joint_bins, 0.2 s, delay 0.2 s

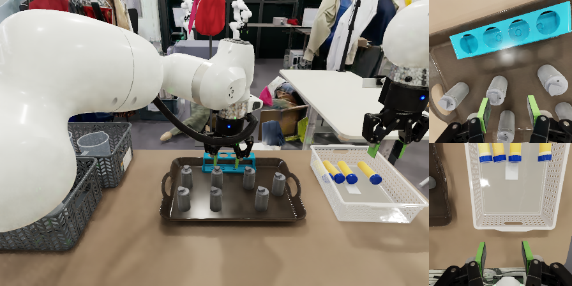R joints 8 -11 -7 -123 -1 113 4, 498 -400 208, -1 1 -100, -1 -100 -1, 54. L joints -46 40 13 -69 -4 111 -26, 610 -30 97, 7 4 -100, -13 -99 -5, 54. Camera -17 0 532, 86 0 -51, 1 -100 0

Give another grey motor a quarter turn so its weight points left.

128 128 128 128 128 128 128 162 131 126 126 126 128 127 141 161
